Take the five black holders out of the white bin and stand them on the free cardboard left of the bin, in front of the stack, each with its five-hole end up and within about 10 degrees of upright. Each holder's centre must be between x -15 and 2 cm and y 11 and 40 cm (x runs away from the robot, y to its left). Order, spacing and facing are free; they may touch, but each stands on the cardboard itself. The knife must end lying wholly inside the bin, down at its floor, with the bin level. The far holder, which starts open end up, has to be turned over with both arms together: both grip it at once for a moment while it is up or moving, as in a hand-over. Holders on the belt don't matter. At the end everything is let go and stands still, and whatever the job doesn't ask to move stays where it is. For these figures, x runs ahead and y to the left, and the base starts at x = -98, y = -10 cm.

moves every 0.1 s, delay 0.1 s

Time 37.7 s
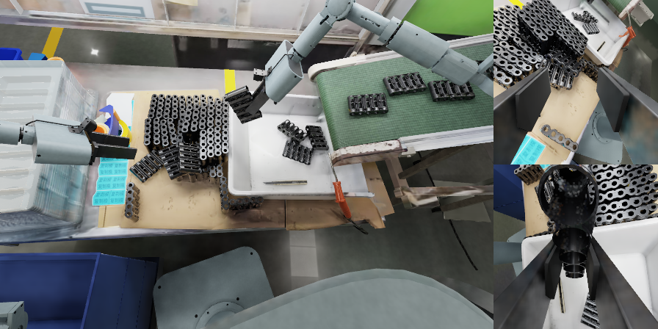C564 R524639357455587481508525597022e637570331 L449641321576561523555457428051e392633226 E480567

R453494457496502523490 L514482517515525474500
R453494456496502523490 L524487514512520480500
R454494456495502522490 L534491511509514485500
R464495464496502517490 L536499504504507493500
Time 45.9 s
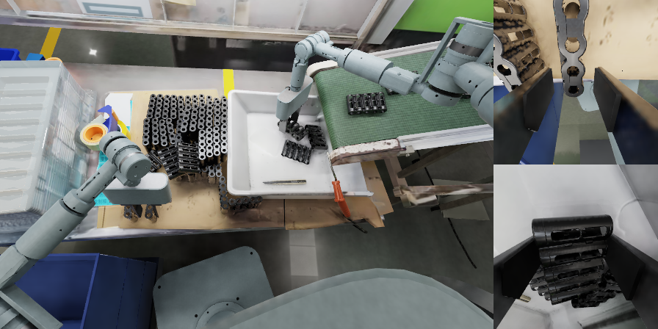C564 R570688381514598487568500573068e617579334 L454685290501598480600500502044e408631236 E479567

R486440506500503502490 L497451520
R482443501499505504490 L495455529
R472451490498511510490 L495456534501500498500
R463457481497518514490 L497456535502500496500
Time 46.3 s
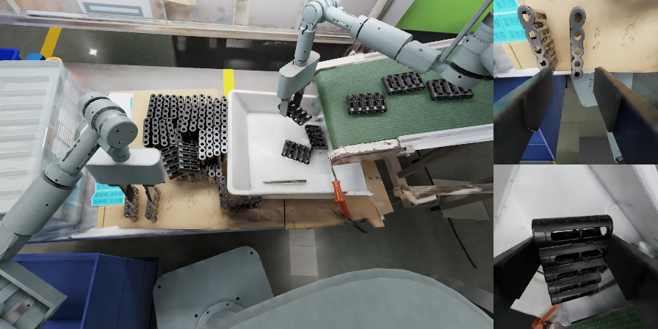C564 R565667381511598485571503570068e619570336 L452668297501598480600499503044e409625245 E479567

R460461476496519515490 L504456533504500491508
R459464476496518515490 L510456531506500486508e490478519
R457471474496518515490 L516456529508500480500e487485512
R455477473496518514490 L519455527509501477500
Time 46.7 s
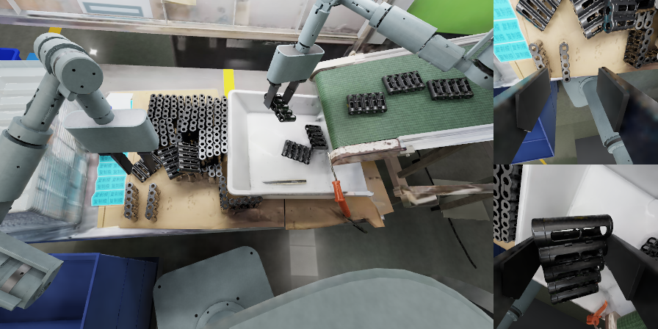C564 R547650372484597481585523547068e628567335 L455649310515598484599485501051e409615255 E479567

R453486470496517514490 L523455525509501475500
R451492469496517514490 L524455525510500473500
R450497467495516513490 L524457524510500474500e495500498
R448499467496516513490 L525460523509500475500e494500498
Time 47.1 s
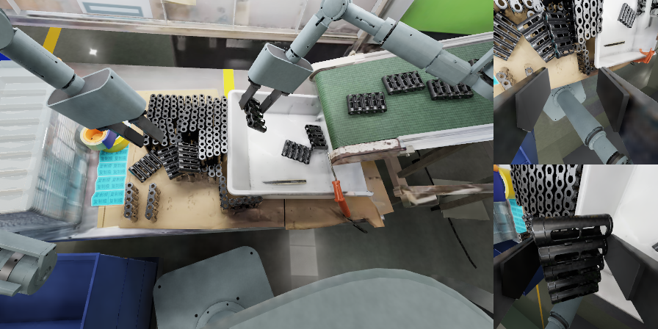C564 R523643359456589484587546518068e635573331 L466628322554584498584446495051e408614256 E479567

R448501467496516513490 L528484516506500483500
R449501466496516513490 L531507510503500490500
R460501473497512510490 L527516503501501496500
R472501479498507507490 L519517501e493503496
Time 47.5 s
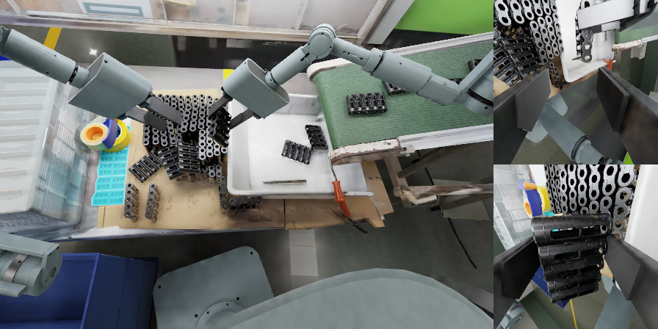C564 R503642348439579493579561496068e635579329 L476622329571570505570430490051e409616255 E480567

R486501491499504504490 L510510500e488500498
R497501496 L500504499
hold
hold
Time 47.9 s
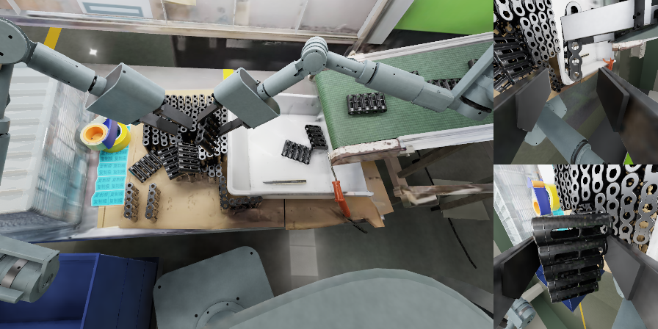C564 R496642342433574495574566490068e634583328 L482626329572570504570429489051e408617254 E479567

hold
L506506499500499501500
L513513498500499503500
L522521498500499505500
L528527498500499505500e500501499
L525525498e495500500
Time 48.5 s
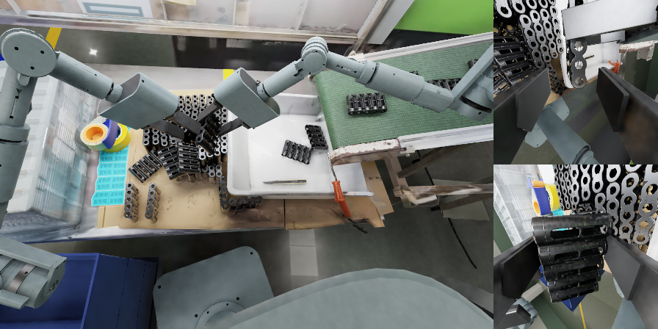C564 R496642342433574495574566490068e634583328 L488632329568573506573433490051e410618253 E479567

L517523500
L512515501
L509510499
L504504500500500500460e491497502
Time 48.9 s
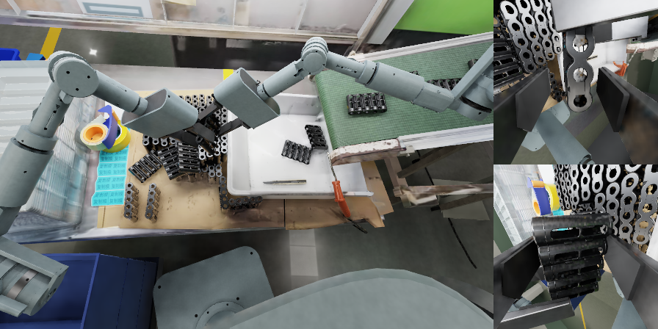C564 R496642342433574495574566490068e634583328 L495640329566575506575434491051e410619252 E479567

L501501500500500500460e490496503
L498501500500500501474
L500500500500500500482
L500500500500500500482
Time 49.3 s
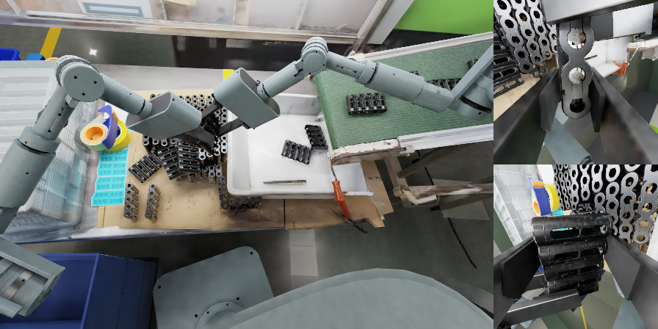C564 R496642342433574495574566489068e634583328 L496642328566575505575434491027e409618253 E479567

L500500500500500500482
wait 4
R500500500500500500520
R500500500500500500520
R500499500500500500510 L500500500500500500487
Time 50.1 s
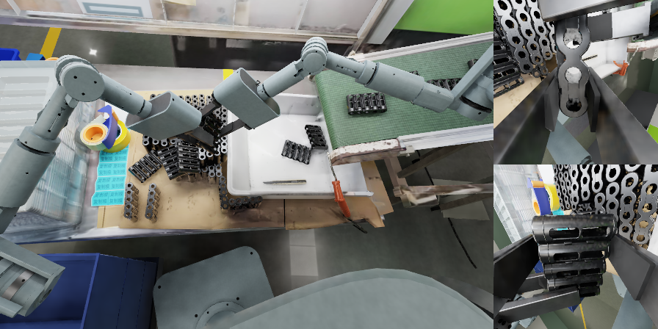C564 R496642342433574495574566490083e634582328 L496642328566575505575434491022e409618253 E479567

L500500500500500500487
L500500500500500500487
hold
R509490501
R519479502
R536479505503492496500 L490501492500499506490
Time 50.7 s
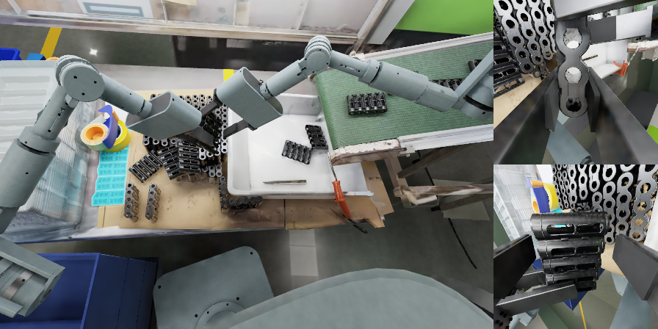C564 R498642342434575495575566489087e636582328 L496642328566575505575434491022e409618253 E480567

R549484508507484492500 L479502483501498511490e479497499
R555498513511476489500 L465505471502497518490e472498496
R558511514513469486500 L452507462501496525490
R558515515514468484500 L454509459501495526490
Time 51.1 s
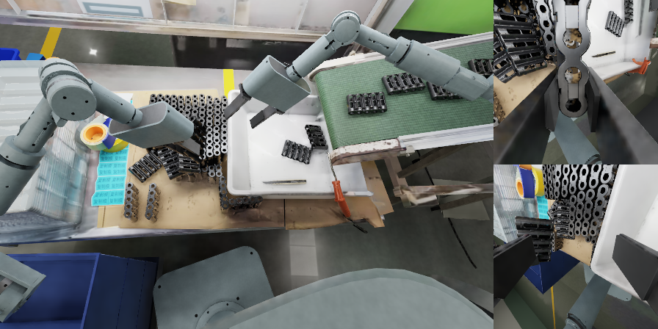C564 R520637345447584486581555521087e644573327 L485643319549587509587451494022e401618251 E479567

R556515515514468484500 L458511460502495524490
R557515514514467485500 L471522458502496522490e511519483
R557515514514467485500 L483532456501497520490e525529475
R556518513513469485500 L498543460500498514490
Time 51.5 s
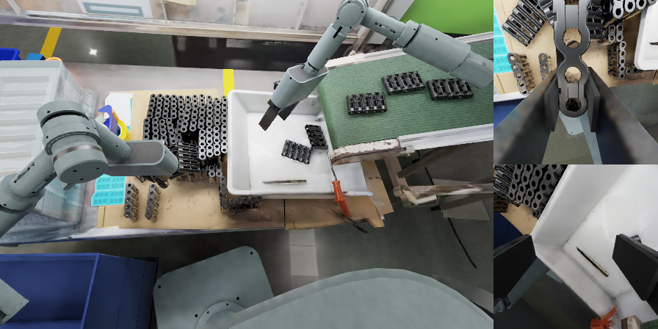C564 R542643350472595485570531564087e644567328 L467649305517598514599483500022e398620249 E479567

R554520512513470486500 L500550468500498511490
R545530510510477489500 L499558480500499507490e512528462
R536539507507483491500 L499562491e513530456
R526552503503491495500 L501551494
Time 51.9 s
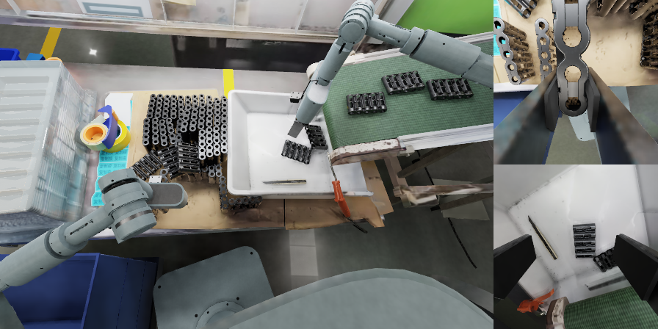C564 R565655356498600498537503593087e648565327 L467672292500599515600499503022e404632235 E479567

R517561501501497498500 L500537496
R512552500 L499518498e515512480
R508539498 L499505499e522512481
R504519499 L503501498
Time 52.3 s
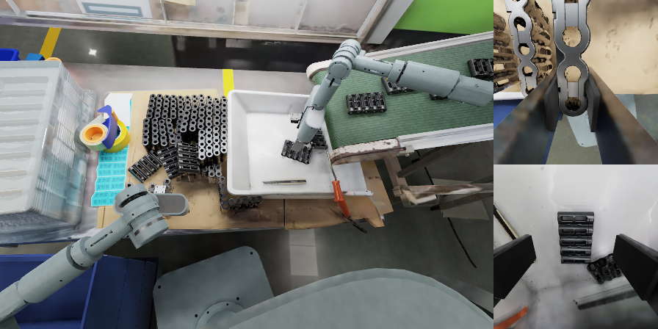C564 R573676357501600500532500595087e649571325 L466685291500599515600500503022e406638225 E479567

R501505499
hold
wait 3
R498512500 L500503500
R496523501 L500506500
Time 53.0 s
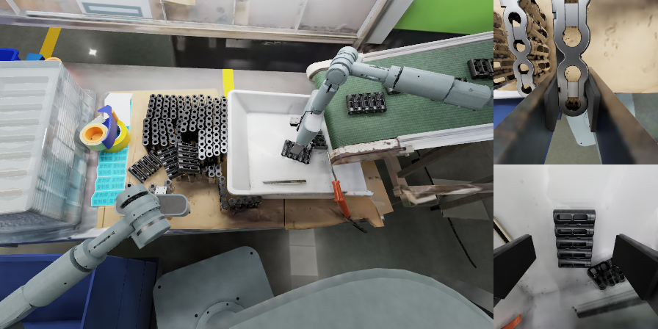C564 R574680356502600499532500595087e648573324 L467685291500599514600499503022e409639223 E479567

R497530500 L500511500e517508485
R497531500 L499514500e522510480
R498526499 L502513497
R499520498 L501509499
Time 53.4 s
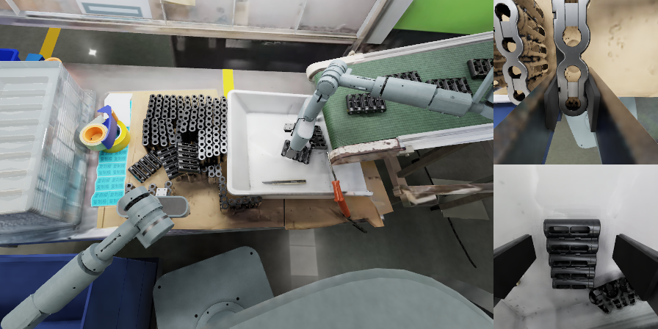C564 R572692357501600500532500595087e644579324 L467689291500599515600500503022e414641217 E479567

R500514499 L500504500500500500522e513503491
R501510499 L499501500500500500522e517504490
R500505500500501500463 L502501498499500500511
R500501499500501500463
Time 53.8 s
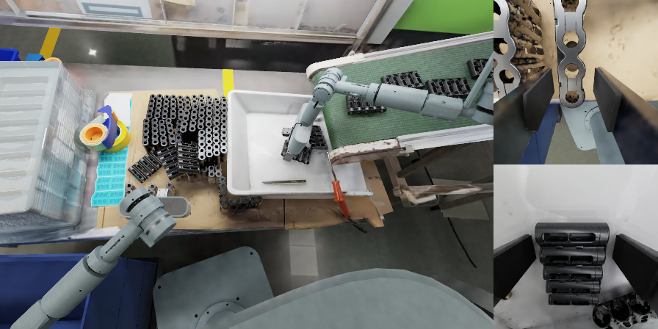C564 R572697357501600500532500595079e643582324 L467691292500599515600499503044e418643214 E479567

R500500500500500500480
R500500500500500500487
R500500500500500500487
R500500500500500500487
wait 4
R496499497 L500491500
R493498495 L500481500
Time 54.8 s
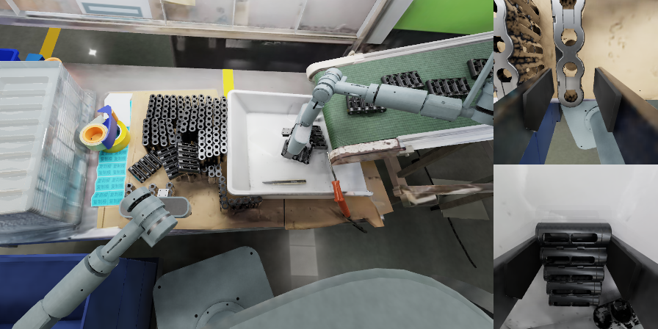C564 R572697357501600500532500595065e643581324 L467691291500599514600500503044e419642215 E479567

R492483494 L500466503
R493468494 L499454505e516494515
R495452498 L498452516e516490525
R498442501 L496454525
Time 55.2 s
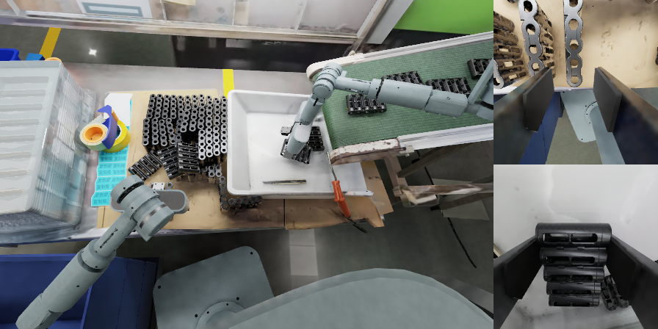C564 R569688354502600499532500595065e644578325 L466676292499599513600500503044e423640220 E479567

R493441501503494502490 L494456532501500498500
R487444499505489503490 L494457535
R475452494510480506490 L497458536500501494508e493474543
R464458491514471509490 L501459537499502489508e486472543
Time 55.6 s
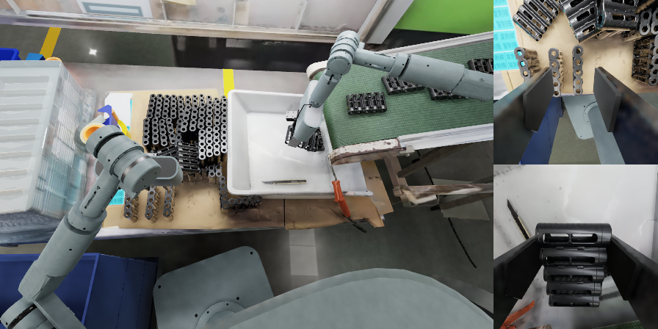C564 R564665353498600505520496598065e648568326 L465658305503599513600496502046e426633235 E479567

R461462488514468510490 L502460538498503485500
R460464487514468509490 L506460538497504482500
R457470486515468509490 L509460538497505480500e483469534
R453476485515468510490 L510460539497505478500e475466534
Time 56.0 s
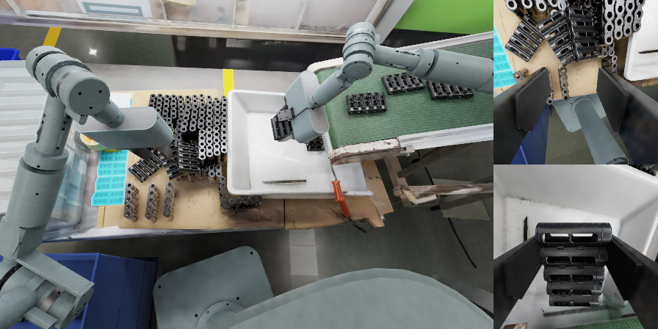C564 R547649348477595520475475594065e651562325 L467642320527596508596473496052e422621250 E480567

R451483483514469509490 L505461539496504479500
R449488481514469509490 L507461538496505479500
R444494479514468509490 L510462537497505479500e483461527
R443499479514469509490 L511465536497504479500e480459526
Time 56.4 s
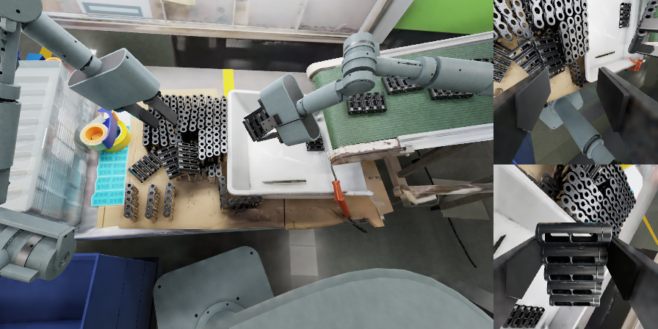C564 R528642342456587524445453569064e649562326 L470628333553585500584447492052e417609262 E480567

R443500479514469509490 L515489523497503487500
R443500479513469509490e473505512 L525509511498501493500
R456500484510476507490e476501511 L524516502499501497500
R470500489507484504490 L517515499e494503498
